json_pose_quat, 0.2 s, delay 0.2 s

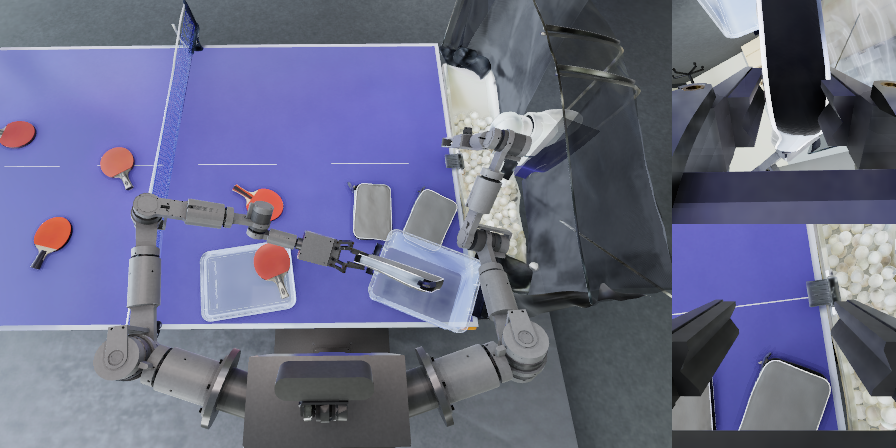R 746 -477 355, 50 -6 -86, -13 -99 0, 59. L 302 -106 375, -20 -94 -28, 88 -29 36, 29. Camera 43 -22 1448, 34 0 -94, -1 -100 0
{"right": {"position": [0.746, -0.477, 0.355], "rotation": [0.015, 0.963, -0.064, 0.260], "gripper": 0.059}, "left": {"position": [0.302, -0.106, 0.375], "rotation": [0.460, 0.707, 0.376, -0.383], "gripper": 0.029}}

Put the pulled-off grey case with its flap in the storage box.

{"right": {"position": [0.730, -0.417, 0.290], "rotation": [0.003, 0.971, 0.005, 0.239], "gripper": 0.060}, "left": {"position": [0.226, -0.190, 0.335], "rotation": [0.353, 0.787, 0.421, -0.280], "gripper": 0.017}}
